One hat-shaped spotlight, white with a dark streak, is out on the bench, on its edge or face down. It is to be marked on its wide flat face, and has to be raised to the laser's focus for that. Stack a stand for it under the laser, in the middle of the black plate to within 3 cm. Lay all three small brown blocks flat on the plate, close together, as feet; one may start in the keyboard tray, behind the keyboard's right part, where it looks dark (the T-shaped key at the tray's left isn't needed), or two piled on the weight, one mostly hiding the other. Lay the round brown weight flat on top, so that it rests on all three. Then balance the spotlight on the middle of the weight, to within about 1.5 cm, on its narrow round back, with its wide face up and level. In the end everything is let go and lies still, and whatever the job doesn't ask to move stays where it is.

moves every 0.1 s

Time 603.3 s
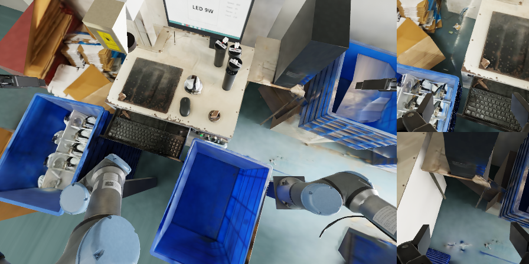C577 R636618310502588548600499498087 L365618314500587549600500499087

L501505502
L503511505500502500500
L504515506
L503516507501503500500
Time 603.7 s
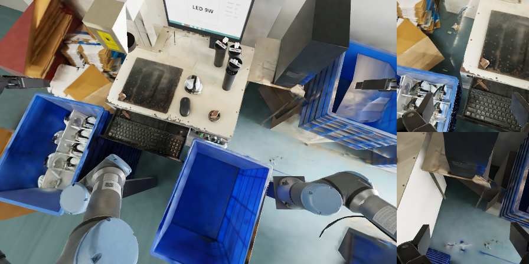C577 R636618310502588548600499498087 L366622316501587549600500497087

L502511505
L503511505501503500500
L503511505
L504515506500503499500
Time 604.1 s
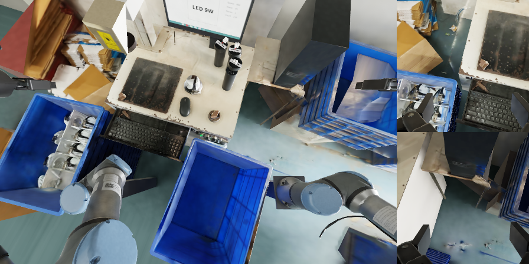C577 R636618310502588548600499498087 L367626317502587550600501494087

L504515507
L504515507500503499500
L504515507501503500500
L503516506501503500500
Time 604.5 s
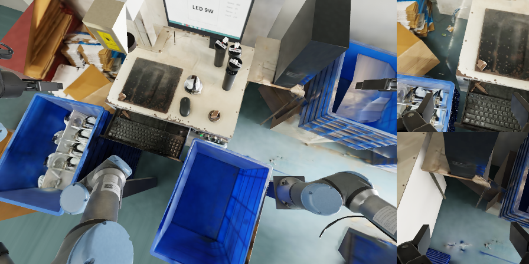C577 R636618310502588548600499498087 L368632320505587550600500491087

L503514506
L503513506500502500500
L504514506500503500500
L504516506500503500500
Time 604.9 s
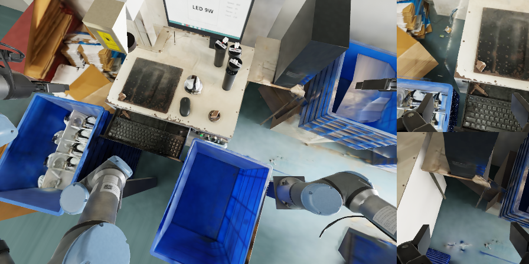C577 R636618310502588548600499498087 L369637322506586550599500488087

L504515506500503500500
L504515507501503499500
L504515507501503499500
L504515507
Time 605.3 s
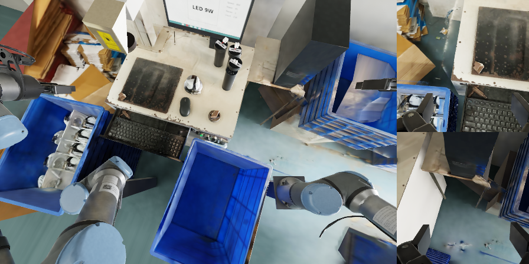C577 R636618310502588548600499498087 L370642324508586551599499484087

L503515506500502500500
L502511504
L502511504500503500500
L504511505
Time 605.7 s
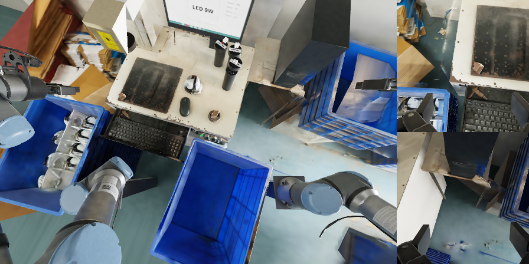C577 R636618310502588548600499498087 L371646326510586551598500482087

L504515506500503500500
L504515506501502500500
L503516506501503500500
L504515507501503499500
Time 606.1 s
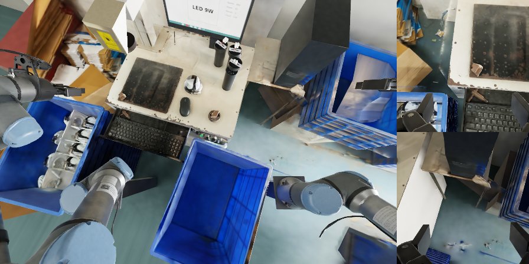C577 R636618310502588548600499498087 L372651328511585551598500480087

L504515507500503499500
L504515507500503500500
L503510504
L503510504
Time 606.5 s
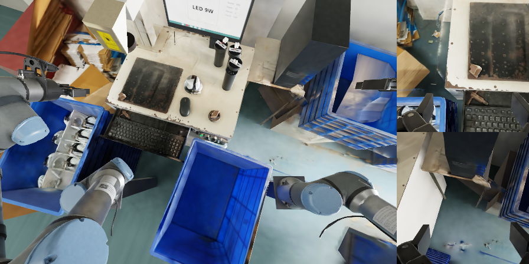C577 R636618310502588548600499498087 L374656330513585551597500476087

L503512504500502500500
L504516506
L504516506501503499500
L504515506501503499500
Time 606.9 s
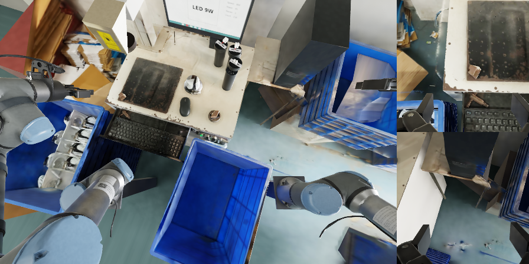C577 R636618310502588548600499498087 L375661332514585551597500474087

L504515506501503500500
L503515506500503500500
L504515506
L503510504
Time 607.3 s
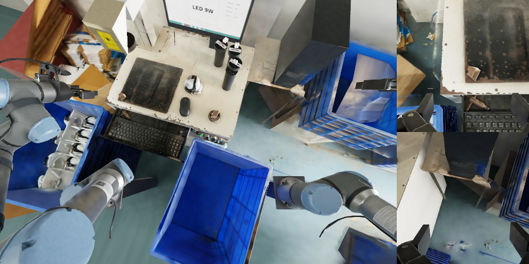C577 R636618310502588548600499498087 L376666334516585551595499470087

L504510505501502500500
L503512505
L504516506501503500500
L504515506500503500500
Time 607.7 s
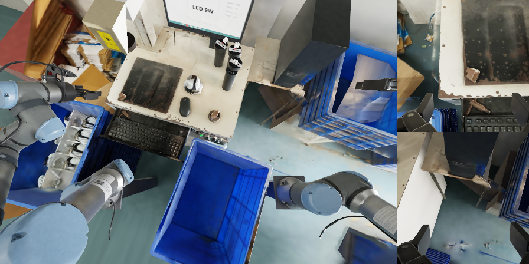C577 R636618310502588548600499498087 L377671336517584551595500468087

L504515506500503499500
L504515506500503499500
L504515506
L504515506501503500500
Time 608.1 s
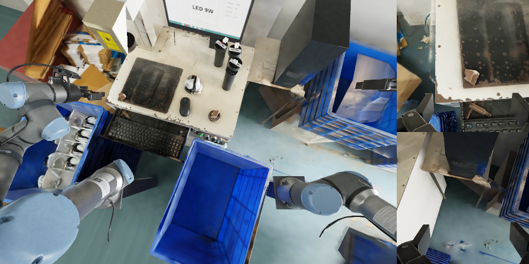C577 R636618310502588548600499498087 L378676339520584551594499465087

L503510504
L503511504
L503512505500502500500
L504516506
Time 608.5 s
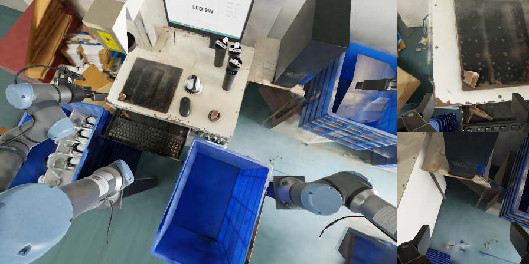C577 R636618310502588548600499498087 L379680340521583551593500462087

L504515506500503500500
L505515506500503500500
L504515506501503500500
L504515506501503499500
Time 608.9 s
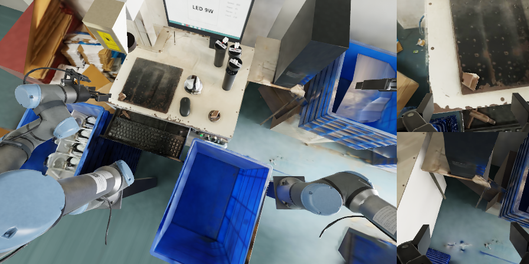C577 R636618310502588548600499498087 L381686343523583551591500459087

L504515506
L503510504
L504511504500502500500
L503512504
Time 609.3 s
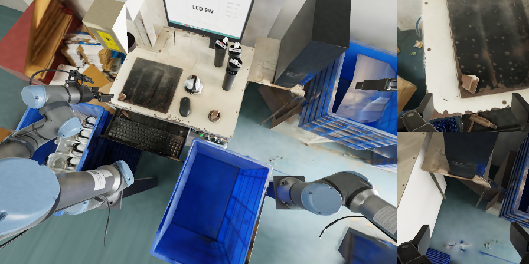C577 R636618310502588548600499498087 L382690345524583551590500457087

L504515506500503500500
L504514505500503500500
L504513505
L503511505501502500500
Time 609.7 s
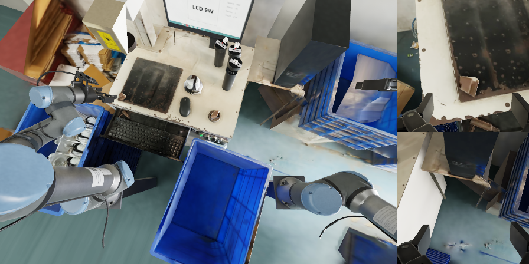C577 R636618310502588548600499498087 L383695346526583550589500454087

L503510505
L503509504501502500500
L503508503
L502507503
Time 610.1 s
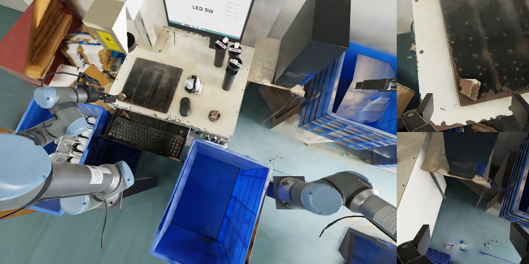C577 R636618310502588548600499498087 L384698348526582550588500453087

L502506502500501499500
L502506502
L502505502
L501505503500501500500
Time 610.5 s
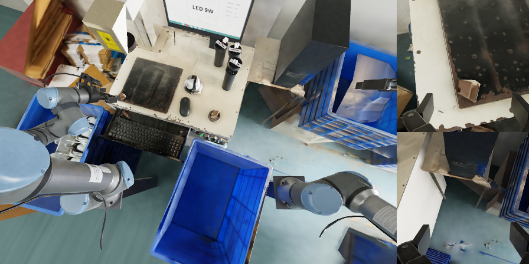C577 R636618310502588548600499498087 L384700349528582550588500452087

L501505502
L501504502
L502503502
L502504502500501500500
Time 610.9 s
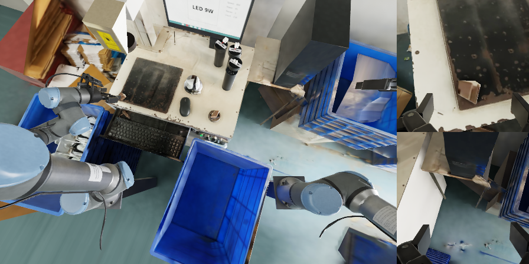C577 R636618310502588548600499498087 L385701349528582550587500451087

L501504502
L500503502
L501502501
L501502501
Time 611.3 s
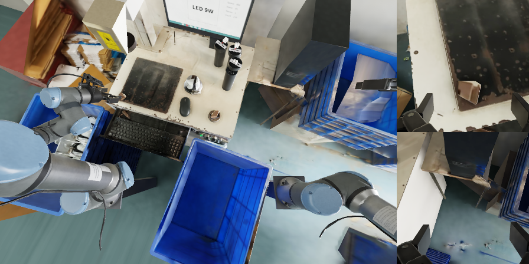C577 R636618310502588548600499498087 L385702350528582550587500451087

L501502501500501500500
L501503501
L501503502
L501503502
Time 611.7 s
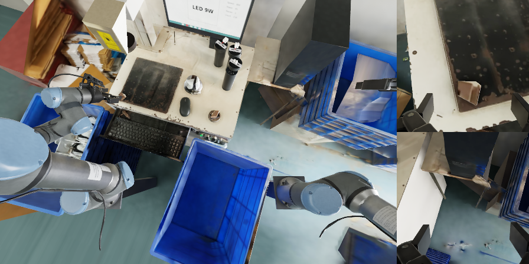C577 R636618310502588548600499498087 L385703350529582549587500450087

L501502502
L501502501501501500500
L501502501
L501502501
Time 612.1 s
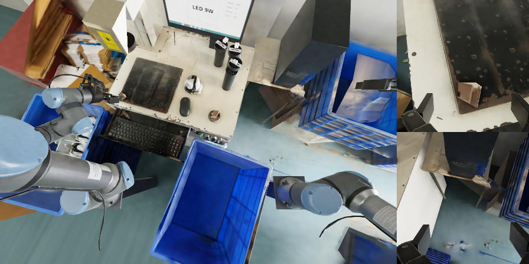C577 R636618310502588548600499498087 L385704350529582550586500449087

hold
hold
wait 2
L501505502500500500491
L502510504500500500491
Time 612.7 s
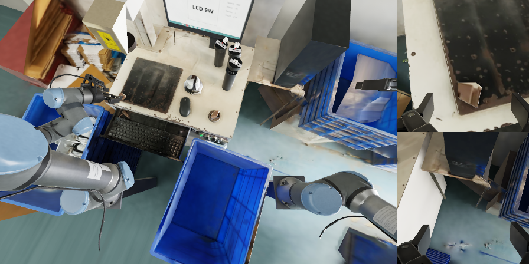C577 R636618310502588548600499498087 L385705351529582550586500449087

L503514505500500500477
L503514505500499500485
L503514505499499500486
L502511504
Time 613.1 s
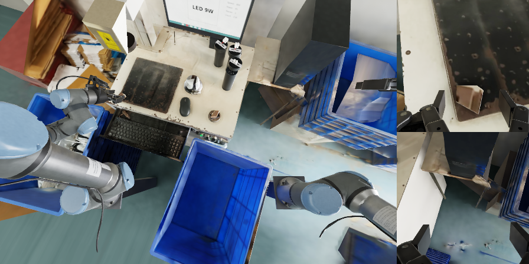C577 R636618310502588548600499498087 L387710353529582550587500450064

L502510504
L501509503
L502510504
L501509503
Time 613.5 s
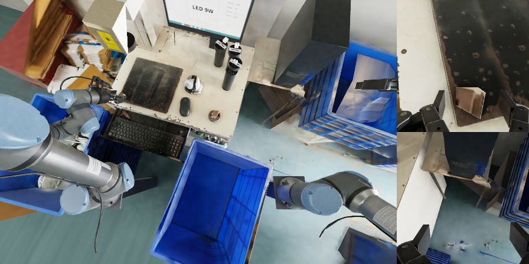C577 R636618310502588548600499498087 L387714354529582549587500450064

L502508503
L501507502
L501506502
L500504502
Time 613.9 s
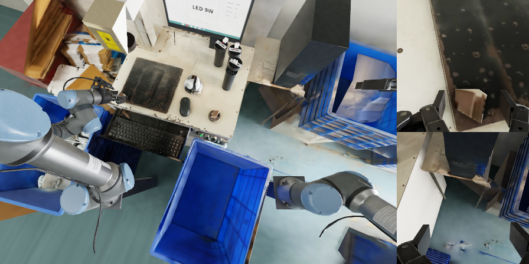C577 R636618310502588548600499498087 L388716355529582549587500450064

L500503501
hold
hold
L500501500500500500460
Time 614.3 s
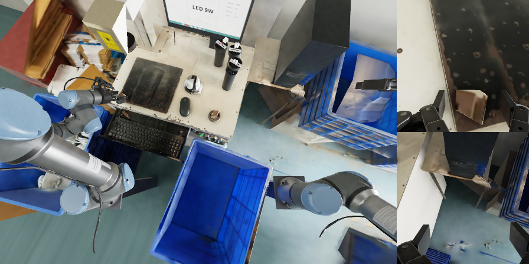C577 R636618310502588548600499498087 L388717355529582549587500450064

L500501500500500500460
L500500500500500500460
L500500500500500500460
L500500500500500500463
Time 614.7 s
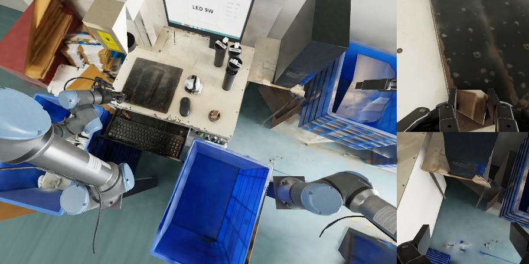C577 R636618310502588548600499498087 L388717355529582549587500450037

L500500500500500500463
L500500500500500500463
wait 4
L500494500
L500488500
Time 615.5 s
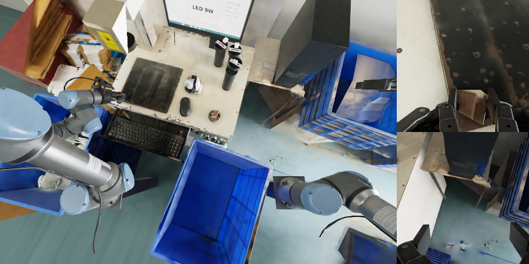C577 R636618310502588548600499498087 L388716355529582549587500450037

L500483500
L500485501
L500491501
L500496501
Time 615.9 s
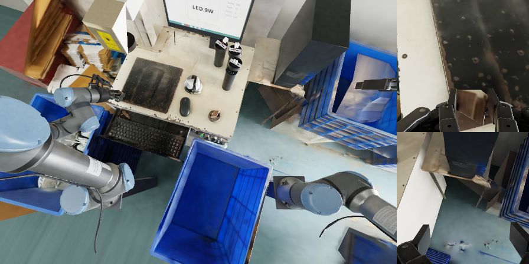C577 R636618310502588548600499498087 L388712355529582549587500450037

hold
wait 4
L504497502
L508494504
L512491506
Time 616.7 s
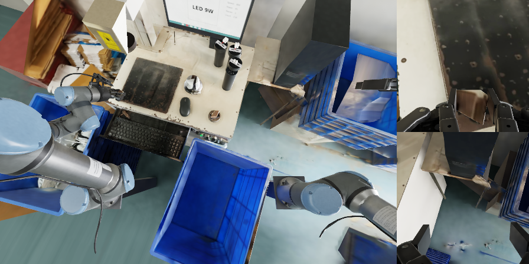C577 R636618310502588548600499498087 L390710356529582549587500450037

L512491507
L508494504
L508498504500499500490
L511500505
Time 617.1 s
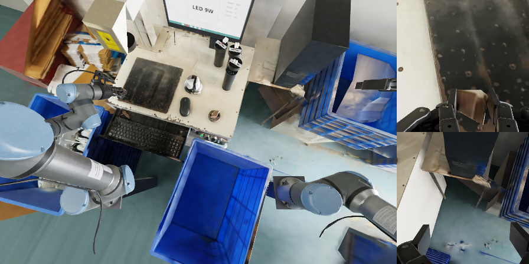C577 R636618310502588548600499498087 L393708358528582550587500450037

L515501508
L514502508500499500490
L514502508
L514501507
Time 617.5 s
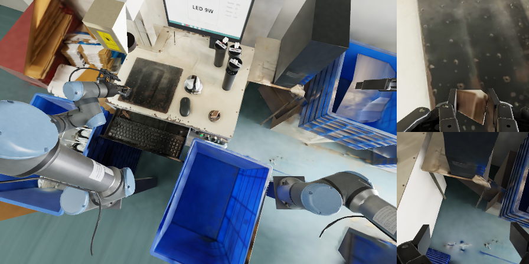C577 R636618310502588548600499498087 L399708361528582550587500452037

L514501507500499500490
L512502506
L513502507
L513502507500499500490
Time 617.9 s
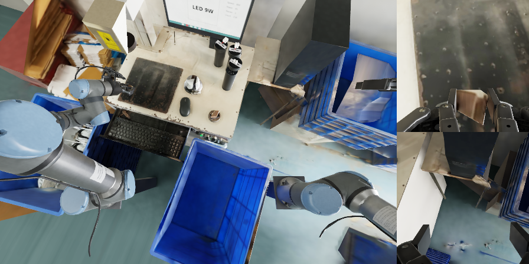C577 R636618310502588548600499498087 L404708363527582550588500452037

L514502507
L514502507
L514502508500499500490
L514502508
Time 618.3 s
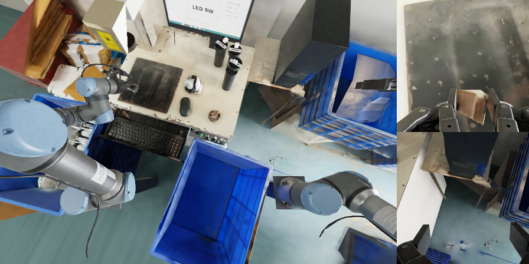C577 R636618310502588548600499498087 L409709366527582551589500454037

L514502507500498500490
L514502507
L514503507
L514504507
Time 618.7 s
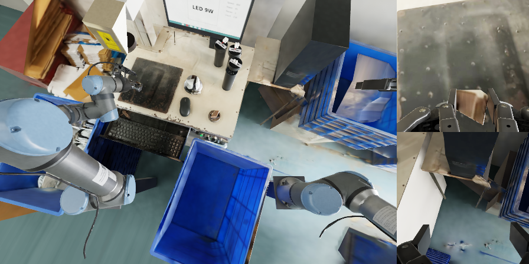C577 R636618310502588548600499498087 L414709368526582551589500455037

L513504507500499500490
L512504507
L511503506
L510503505
